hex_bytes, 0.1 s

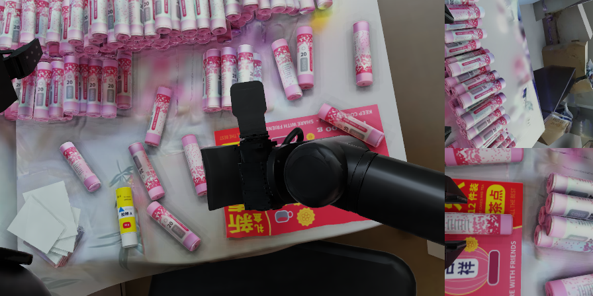R -171 812 165, -23 95 23, 97 20 13, 42. L -508 593 355, 27 58 77, 95 0 -33, 105. Camera 852, -26 94 23, 96 27 0

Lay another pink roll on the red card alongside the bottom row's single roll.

80C7FF7F48008008009A3800800800800800800000
